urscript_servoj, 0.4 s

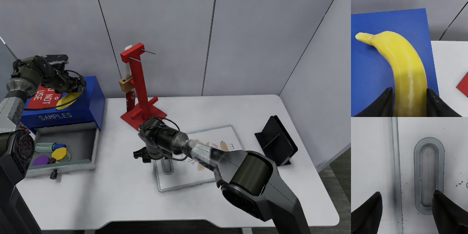R joints 54 130 -105 -8 64 44, 311 65 68, 16 3 -99, 20 -98 0, 48. L joints 12 117 -111 -8 55 13, 532 384 202, 53 1 -85, 2 -100 0, 33. Camera -11 -10 699, 63 2 -78, 1 -100 -2
servoj([0.9381, 2.2612, -1.8367, -0.1368, 1.1238, 0.7706]) # right
rq_move(132) # right
servoj([0.2132, 2.0425, -1.9289, -0.1389, 0.9594, 0.2204]) # left
rq_move(171) # left

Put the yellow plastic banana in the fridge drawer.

rq_move(128) # right
servoj([0.1709, 1.7909, -1.5643, 0.0545, 0.7897, -0.1267]) # left
rq_move(184) # left
